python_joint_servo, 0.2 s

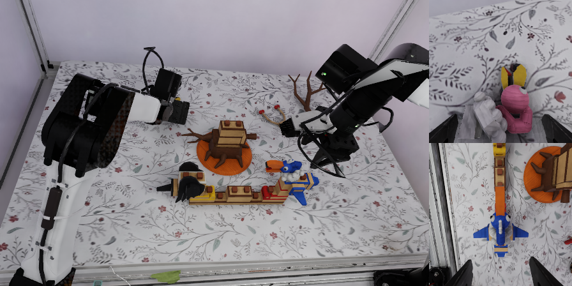R joints 47 106 108 -84 -10 -45, 245 -120 216, 0 23 -97, 100 -1 0, 65. L joints -24 133 88 0 -12 -6, 549 191 31, 72 -11 -68, -20 -98 -6, 94. Camera -122 206 699, 62 -18 -77, -10 -98 15
right.servo_j([0.814, 1.850, 1.887, -1.458, -0.170, -0.779])
right.gripper.move(0.065)
left.servo_j([-0.417, 2.320, 1.529, -0.003, -0.204, -0.102])
left.gripper.move(0.094)

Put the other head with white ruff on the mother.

left.servo_j([-0.412, 2.356, 1.555, 0.019, -0.200, -0.098])
